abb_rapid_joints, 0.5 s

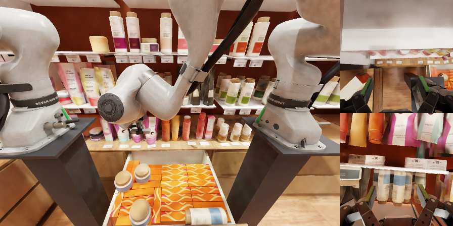R joints 121 50 -26 -104 -49 117 -44, 137 101 592, 91 -8 -41, 4 99 -12, 86. L joints 27 -86 32 -157 15 97 39, 137 683 956, 49 -1 -87, 1 -100 2, 91. Camera -427 -3 851, 89 -3 -46, -2 -100 1
T_ROB_R: MoveAbsJ [121.0,49.9,-25.9,-104.4,-49.1,116.8,-43.7], vmax, fine, tool0;
T_ROB_R: g_MoveTo 85.9;
T_ROB_L: MoveAbsJ [26.7,-86.3,32.3,-157.0,15.2,97.0,38.6], vmax, fine, tool0;
T_ROB_L: g_MoveTo 90.7;

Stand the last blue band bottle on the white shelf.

T_ROB_R: MoveAbsJ [123.4,37.1,-25.0,-127.3,-60.8,135.0,-41.0], vmax, fine, tool0;
T_ROB_R: g_MoveTo 85.5;
T_ROB_L: g_MoveTo 90.8;
